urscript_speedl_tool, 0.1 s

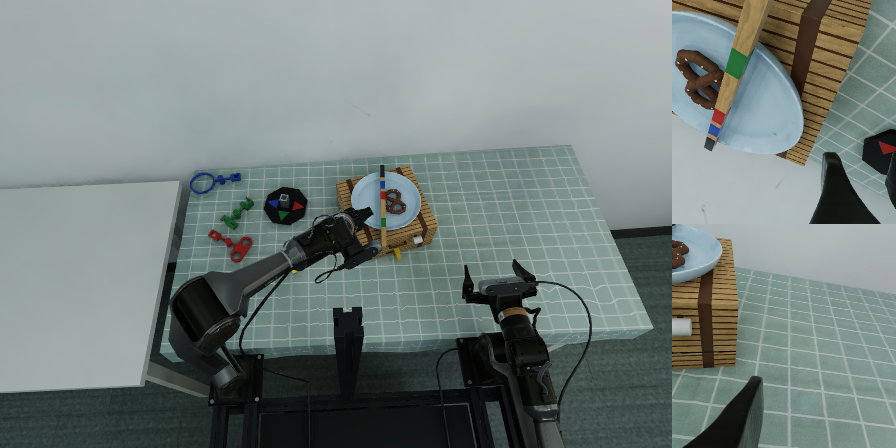R 333 824 349, 0 29 96, 98 -17 5, 100. L 4 794 453, 10 82 56, -88 34 -34, 28. Camera 981, -2 87 50, 100 2 0

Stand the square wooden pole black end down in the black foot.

speedl(in_tool([0.000, 0.000, 0.000, 0.00, 0.00, 0.00]), a=5) # right
rq_move(0) # right
speedl(in_tool([0.023, -0.121, 0.047, -0.04, -0.11, 0.65]), a=5) # left
rq_move(183) # left
